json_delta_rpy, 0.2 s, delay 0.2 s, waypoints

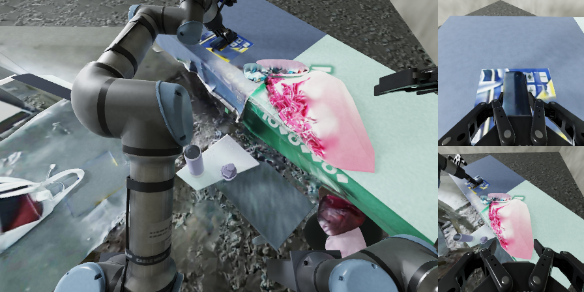R 370 -363 593, 50 1 -87, 1 -100 -1, 87. L 892 -23 349, 37 -37 -85, -71 -71 0, 61. Camera 73 9 917, 46 -1 -89, -1 -100 0

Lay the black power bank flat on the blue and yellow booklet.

{"left": {"rotation": {"roll": 0.5, "pitch": 0.7, "yaw": 0.0}, "grip": 1.00}}
